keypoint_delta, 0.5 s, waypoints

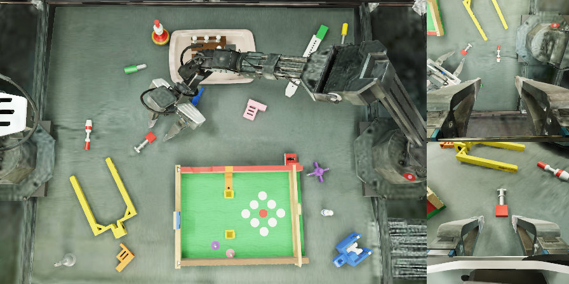R -122 840 185, -55 58 -60, -72 3 69, 44. L -298 519 118, 0 100 1, -100 0 -1, 46. Camera 858, 2 98 18, 100 -2 0

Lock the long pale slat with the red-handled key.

R496488501498497497491493503 L500500500505500500496500500
